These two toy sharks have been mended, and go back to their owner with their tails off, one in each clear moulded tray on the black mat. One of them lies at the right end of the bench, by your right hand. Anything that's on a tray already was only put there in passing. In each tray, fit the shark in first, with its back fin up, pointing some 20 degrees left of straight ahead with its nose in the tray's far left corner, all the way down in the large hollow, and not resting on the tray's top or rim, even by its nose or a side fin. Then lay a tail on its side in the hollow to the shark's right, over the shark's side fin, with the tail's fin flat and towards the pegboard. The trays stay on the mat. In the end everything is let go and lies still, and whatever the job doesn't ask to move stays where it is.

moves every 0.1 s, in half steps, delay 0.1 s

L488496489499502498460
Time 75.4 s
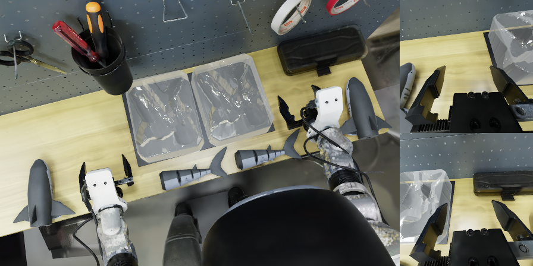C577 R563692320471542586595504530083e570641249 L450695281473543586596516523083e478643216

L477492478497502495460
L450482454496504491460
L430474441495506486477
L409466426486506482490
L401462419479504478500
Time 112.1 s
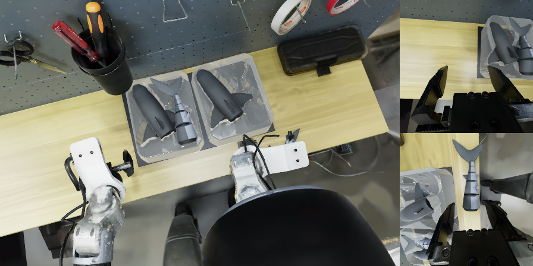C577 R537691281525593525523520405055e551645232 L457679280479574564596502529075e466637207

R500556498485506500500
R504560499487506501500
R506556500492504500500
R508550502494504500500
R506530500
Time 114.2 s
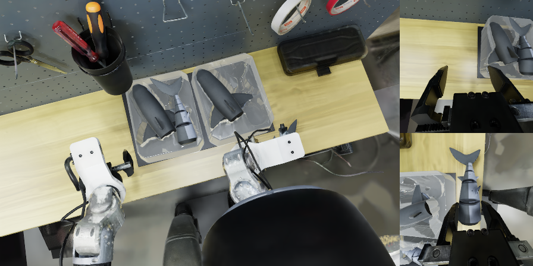C577 R540691284537588531537517408042e552645236 L457679280479574564596502529075e466637207

R496438557532434481490e544502490
R491450562525430482490
R495458567523430483490
R489472561514428485490
R485476560511428488490
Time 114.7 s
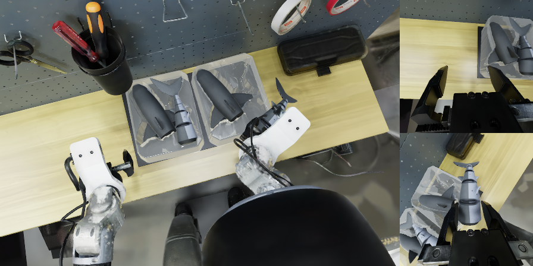C577 R541681296527574561575523438042e563645237 L457679280479574564596502529075e466637207

R487484559505428487490
R489488559503428486490
R492492556499428487490
R496496555495430486490
R500498548493438486490
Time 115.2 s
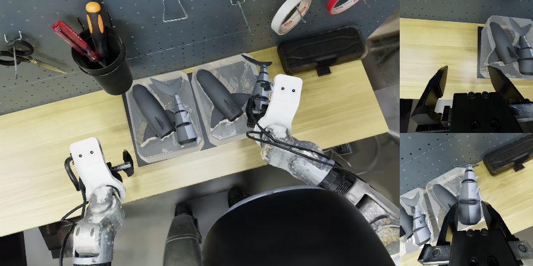C577 R539677310494569572599514495042e577638250 L457679280479574564596502529075e466637207

R502498542493444488490
R505498530494460492490
R508496527497472495490
R506494518500488498490
R508490517
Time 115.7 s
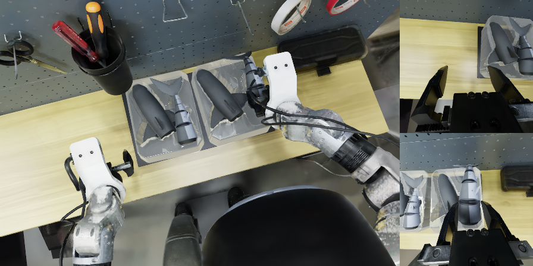C577 R538679316475574562595507531042e581631259 L457679280479574564596502529075e466637207

R508486517
R508484518
R508484518503504503490
R508484518504504501490
R506486516
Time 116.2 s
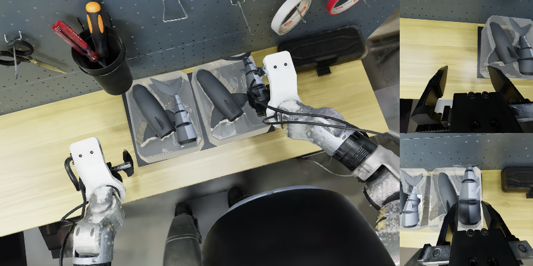C577 R538679316474575561595506532042e581630260 L457679280479574564596502529075e466637207

R503490511
R502494507
R501498502
hold
hold
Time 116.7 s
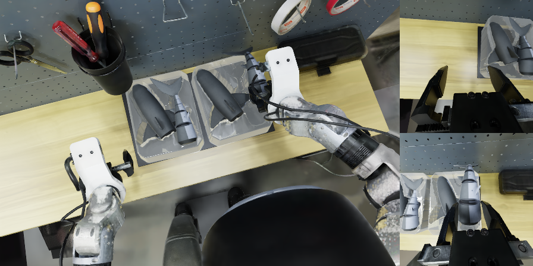C577 R539677318475574563595506531042e581630260 L457679280479574564596502529075e466637207

hold
R500514498498500501490
R503528497494500500490
R501546490484496496490
R500558484477492492490
R501562473471490491490
R504562466469492490490
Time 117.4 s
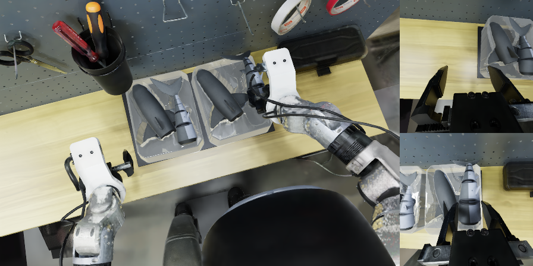C577 R539684317475579555595508532042e578631262 L457679280479574564596502529075e466637207

R505554464471492491490
R503548464473492491490
R503540472477494492490
R503534478481494493490
R504522484489496495490
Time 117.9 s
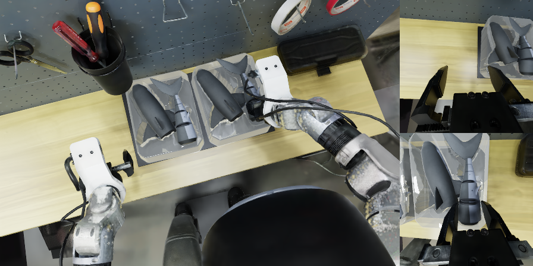C577 R539693312477589539594509534042e574631264 L457679280479574564596502529075e466637207

R505514489495498497490
R502506492499498498514
R501506494499498498511
R501506494499498498509
R502506492
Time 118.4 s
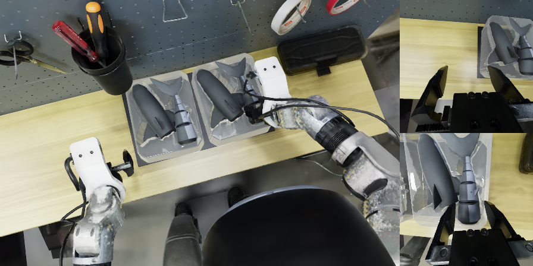C577 R539695311478590537593509535052e573630265 L457679280479574564596502529075e466637207

R500504494
R499502496
hold
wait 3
R500480498
R501458496
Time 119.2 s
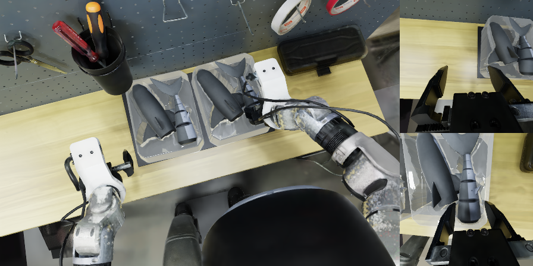C577 R540695310479591536593508536052e573630265 L457679280479574564596502529075e466637207

R501444496
R497442497
R508450492509502506523
R520456486517504506523
R540454481533510506513
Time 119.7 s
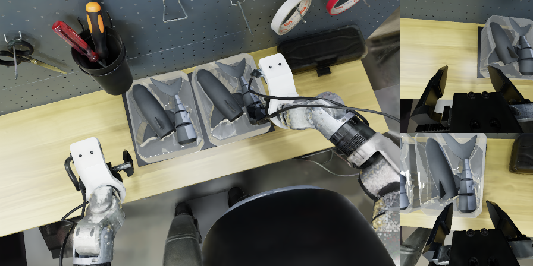C577 R541686309479591537593507536062e578628264 L457679280479574564596502529075e466637207

R548446481543514509500
R542448488543512509500
R528452503539510508500
R512466511526506504500
R507480512514504501500
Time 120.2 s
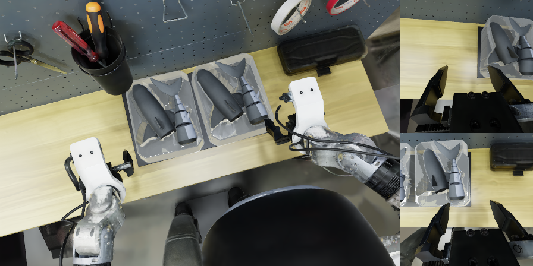C577 R551680302480579558595503530074e592627249 L457679280479574564596502529075e466637207

R503488511506502500500
R505494505
R505494505
R505496505
R505498503
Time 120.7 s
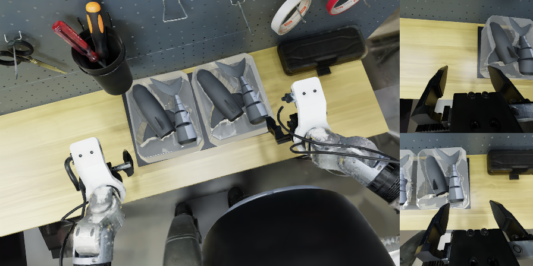C577 R552678303480577561596502529074e593627248 L457679280479574564596502529075e466637207

R504500501
hold
hold
hold
hold
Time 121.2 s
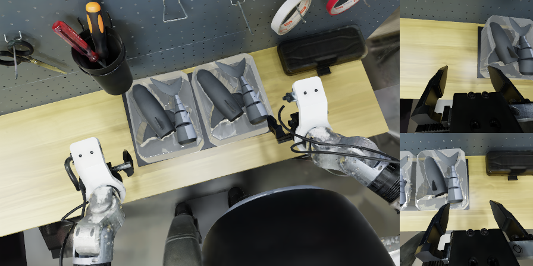C577 R552678303481576562596501529074e593627248 L457679280479574564596502529075e466637207

hold
hold
hold
hold
hold
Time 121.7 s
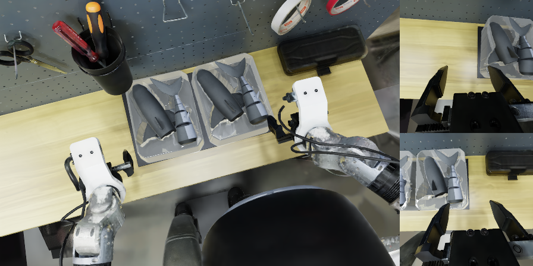C577 R552678303481576562596501529074e593627248 L457679280479574564596502529075e466637207

hold
hold
hold
hold
hold
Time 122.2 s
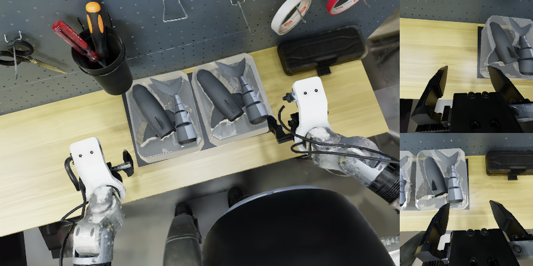C577 R552678303481576562596501529074e593627248 L457679280479574564596502529075e466637207

done
